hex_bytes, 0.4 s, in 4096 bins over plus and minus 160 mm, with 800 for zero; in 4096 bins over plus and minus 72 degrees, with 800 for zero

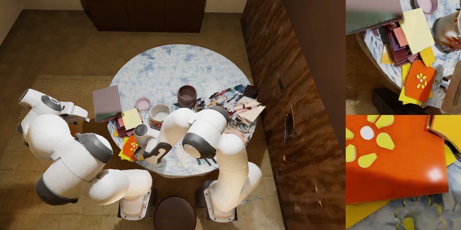R -161 1172 363, 0 100 -2, 56 2 83, 26. L -488 914 428, 47 88 -1, 88 -47 -4, 78. Camera 1221, 0 89 46, 100 0 0

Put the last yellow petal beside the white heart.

8038008037FE80C7F6A91800800800800800800000
